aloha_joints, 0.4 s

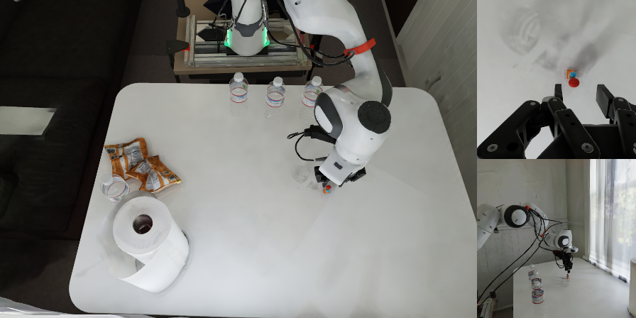R joints 11 39 11 -93 -9 132 26, 652 243 75, 0 2 -100, -1 100 2, 44. Camera 1000 -37 924, -45 0 -89, 1 100 0
[0.194, 0.676, 0.186, -1.616, -0.165, 2.298, 0.459, 0.50]

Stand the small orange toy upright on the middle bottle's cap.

[0.208, 0.689, 0.175, -1.603, -0.182, 2.291, 0.488, 0.50]
